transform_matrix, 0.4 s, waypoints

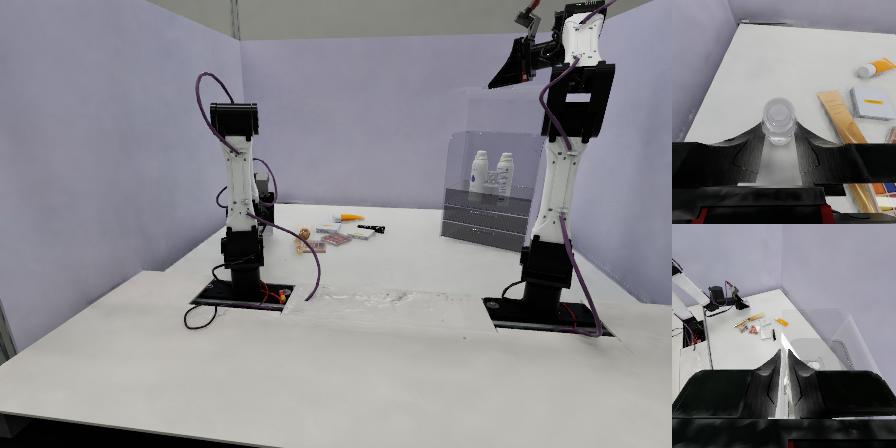R 350 -253 459, 47 87 -16, 88 -47 7, 9. L 375 388 57, 97 6 -23, 6 -100 1, 40. Camera -674 9 403, 94 13 -32, 14 -99 0
right matrix: 0.014 0.881 0.473 0.350 0.179 -0.468 0.865 -0.253 0.984 0.072 -0.164 0.459; gripper: 0.009
left matrix: 0.224 0.060 0.973 0.375 0.028 -0.998 0.055 0.388 0.974 0.015 -0.226 0.057; gripper: 0.040

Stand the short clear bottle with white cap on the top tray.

right matrix: 0.010 0.887 0.463 0.350 0.176 -0.457 0.872 -0.253 0.984 0.073 -0.160 0.459; gripper: 0.000
left matrix: 0.181 0.067 0.981 0.379 0.022 -0.998 0.064 0.363 0.983 0.010 -0.182 0.132; gripper: 0.026
